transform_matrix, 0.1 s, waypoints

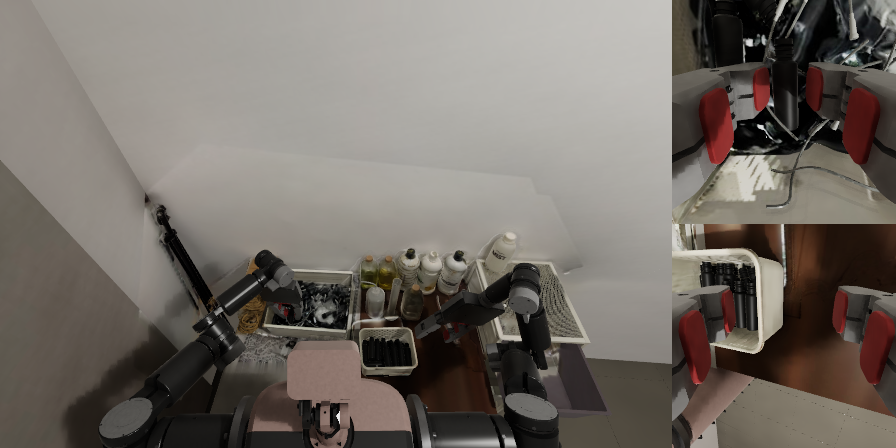R 355 -334 154, 4 37 -93, 0 -93 -37, 95. L 511 180 10, 7 -8 -99, -18 -98 7, 39. Camera -126 -27 1223, 69 2 -73, 0 -100 -2
right matrix: 0.999 -0.004 0.042 0.355 -0.019 -0.929 0.369 -0.334 0.037 -0.369 -0.929 0.154; gripper: 0.095
left matrix: 0.981 -0.183 0.065 0.511 -0.177 -0.981 -0.079 0.180 0.078 0.066 -0.995 0.010; gripper: 0.039

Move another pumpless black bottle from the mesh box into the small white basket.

right matrix: 0.999 -0.002 0.035 0.354 -0.014 -0.931 0.364 -0.336 0.032 -0.365 -0.931 0.152
left matrix: 0.980 -0.186 0.064 0.511 -0.182 -0.981 -0.071 0.179 0.076 0.057 -0.995 0.009; gripper: 0.036
